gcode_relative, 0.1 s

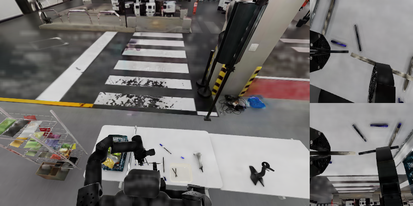R 380 -39 106, 86 16 -49, 50 -1 87, 8. L 380 82 111, 0 0 -100, -95 -32 0, 4. Camera -56 -59 1377, 70 3 -72, 5 -100 1

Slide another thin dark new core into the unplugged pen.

T1 G91 G1 X0.0 Y0.0 Z0.0 A0.0 B0.0 C0.0 S0.0
T2 G91 G1 X-0.2 Y-1.5 Z0.0 A-0.4 B0.0 C-0.4 S0.0
